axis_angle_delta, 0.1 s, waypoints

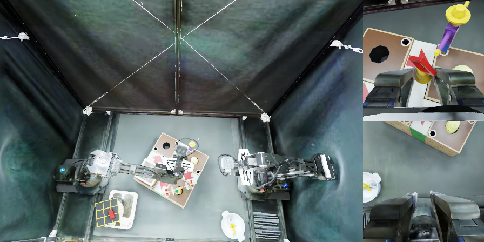R -3 -289 285, 2 22 -98, 100 0 2, 17. L 99 -37 144, 69 -14 -71, -19 -98 0, 21. Camera -220 -21 1244, 43 -1 -90, 3 -100 3

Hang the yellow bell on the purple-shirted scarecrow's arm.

right position: 0.0 0.0 0.0; rotation: -0.05 0.40 -0.92 0.2; gripper: 1.8
left position: -0.2 -0.5 0.4; rotation: -0.33 -0.55 -0.77 1.2; gripper: 0.7
